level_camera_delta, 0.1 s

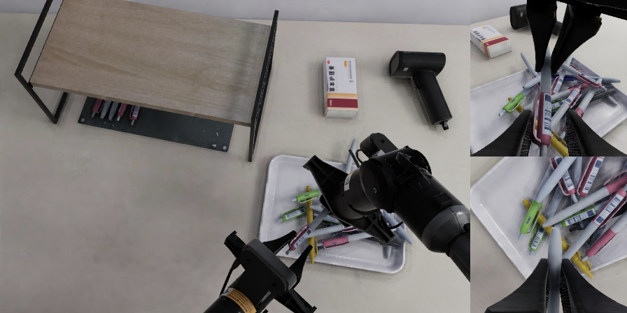R 156 751 212, -15 98 15, 70 21 -69, 9. L 96 752 148, 66 34 67, 72 -2 -70, 26. Camera 877, 0 93 37, 100 0 0

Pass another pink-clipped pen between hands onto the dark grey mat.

R500500500500500500491 L499504503501501501501
